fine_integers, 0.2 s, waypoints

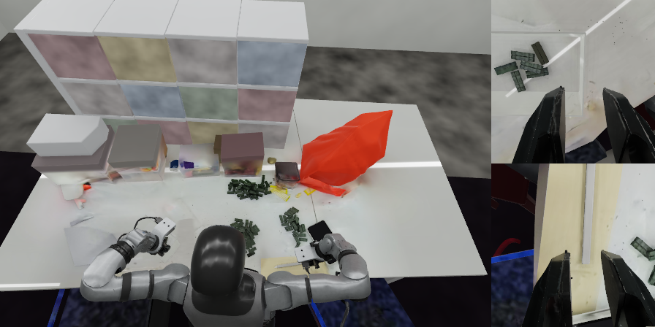R 153 -261 67, -10 33 -94, 96 27 -1, 23. L 152 250 112, 21 -13 -97, -50 -87 0, 29. Camera -110 -48 1073, 55 3 -83, 7 -100 1
15253,-26100,6681,-17218,-22658,-2919,2296,15245,24992,11174,29472,-7859,3705,2902

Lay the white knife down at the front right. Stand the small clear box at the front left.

15654,-25893,6882,-17222,-22585,-3100,2376,15210,24897,11115,29455,-7864,3727,3002
